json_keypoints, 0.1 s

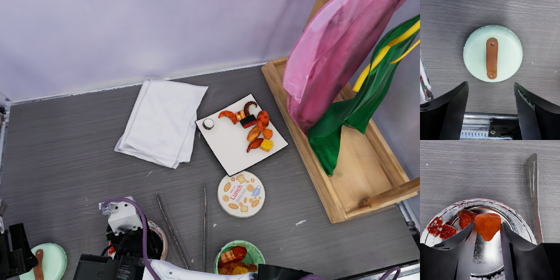R 263 155 51, 71 3 -70, 6 -100 2, 31. L 250 418 102, 29 1 -96, 5 -100 1, 57. Camera 147 2 769, 42 -10 -90, -22 -98 0
{"right": {"points": [177.7, 151.2, 135.7, 261.4, 180.5, 50.9, 264.6, 129.3, 51.9]}, "left": {"points": [215.0, 416.7, 216.9, 251.6, 379.2, 102.2, 247.7, 456.4, 101.8]}}

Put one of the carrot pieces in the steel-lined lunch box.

{"right": {"points": [181.6, 150.1, 129.5, 265.5, 164.7, 44.4, 267.0, 144.7, 44.8]}, "left": {"points": [215.0, 416.6, 217.0, 251.6, 379.1, 102.3, 247.7, 456.6, 101.9]}}
